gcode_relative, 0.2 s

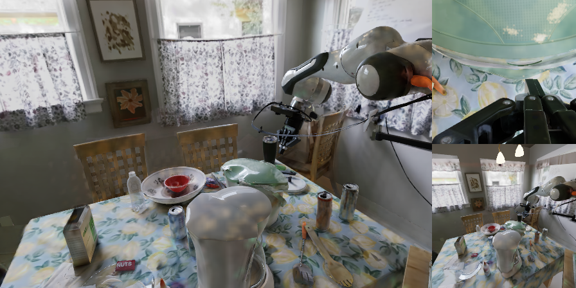R 616 -339 267, 18 43 -89, 92 -38 0, 0. Camera 171 558 701, 63 -68 -37, -75 -66 -6

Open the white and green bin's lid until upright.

G91 G1 X0.5 Y-0.3 Z0.1 A0.0 B0.0 C0.0 S0.0
